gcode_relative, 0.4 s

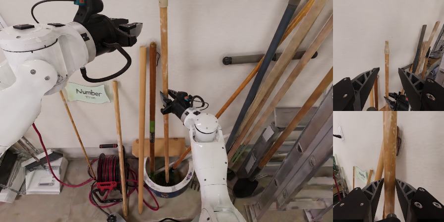R 659 -41 921, 86 51 -8, 50 -86 -6, 26. L 552 49 1289, 79 -58 -21, -58 -81 7, 51. Camera 67 7 1551, 62 -6 -78, -9 -100 0

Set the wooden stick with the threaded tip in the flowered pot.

T1 G91 G1 X26.7 Y-7.1 Z-52.1 A0.3 B2.2 C-2.2 S0.0
T2 G91 G1 X0.1 Y0.5 Z0.1 A0.2 B-0.1 C0.1 S51.6
